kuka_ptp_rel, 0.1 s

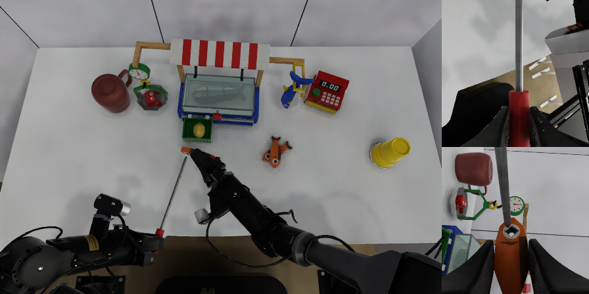R joints 57 100 -40 20 -56 -105, 296 47 169, 75 67 -4, -1 7 100, 28. L joints -24 50 -38 -34 62 1, 126 133 160, 10 -61 -78, -28 -77 57, 16. Camera 127 2 757, 31 -1 -95, -2 -100 0

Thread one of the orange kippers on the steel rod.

R: PTP_REL {A1 -0.02, A2 -0.03, A3 -0.02, A4 -0.02, A5 0.06, A6 -0.04}
R: GRIP(21.6)
L: GRIP(0.0)
